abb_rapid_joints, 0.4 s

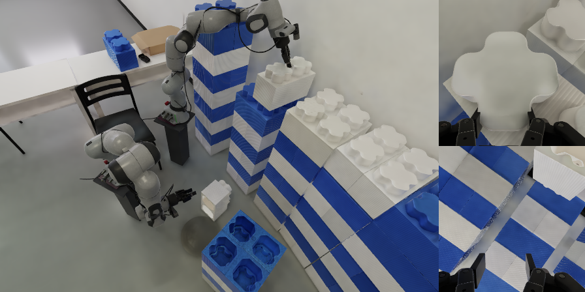R joints -20 52 -1 -140 104 94 -48, 407 -183 513, 53 84 -14, -73 37 -58, 54. L joints 0 3 13 -78 -2 113 -3, 667 457 1167, 52 10 -85, 27 -96 5, 54. Camera 830 -780 1866, -26 58 -77, 89 46 5
T_ROB_R: MoveAbsJ [-19.7,52.4,-0.8,-139.6,103.5,94.3,-48.1], vmax, fine, tool0;
T_ROB_R: g_MoveTo 54.4;
T_ROB_L: MoveAbsJ [0.4,2.9,13.0,-78.4,-2.0,112.8,-3.4], vmax, fine, tool0;
T_ROB_L: g_MoveTo 54.3;

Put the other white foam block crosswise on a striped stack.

T_ROB_R: MoveAbsJ [-15.1,64.8,-2.0,-127.9,103.0,106.6,-29.3], vmax, fine, tool0;
T_ROB_R: g_MoveTo 54.5;
T_ROB_L: MoveAbsJ [0.8,2.7,13.0,-78.7,-1.2,113.0,-2.3], vmax, fine, tool0;
T_ROB_L: g_MoveTo 14.5;
